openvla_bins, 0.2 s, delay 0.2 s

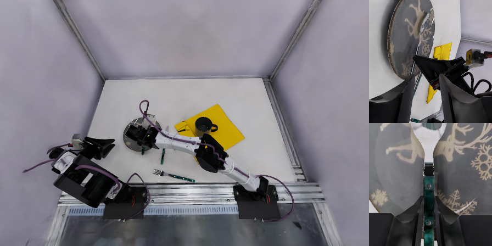R -219 91 904, -27 -13 95, 95 13 29, 14. L -356 97 807, 37 -53 76, 25 -74 -63, 33. Camera 855, -2 -51 -86

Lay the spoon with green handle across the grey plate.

127 129 130 128 128 129 0 128 128 128 128 128 128 91
